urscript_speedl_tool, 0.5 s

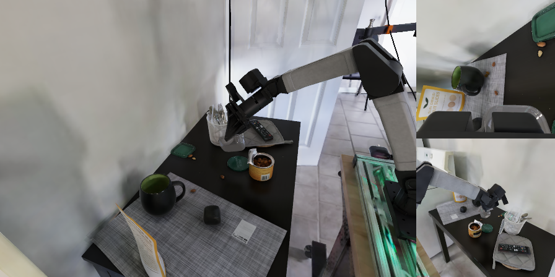R 46 398 607, -83 51 -25, 30 77 57, 1. Camera 555, -3 55 84, 100 5 0

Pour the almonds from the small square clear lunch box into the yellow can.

speedl(in_tool([0.015, 0.003, 0.126, -0.11, 0.01, -0.69]), a=5)
rq_move(255)
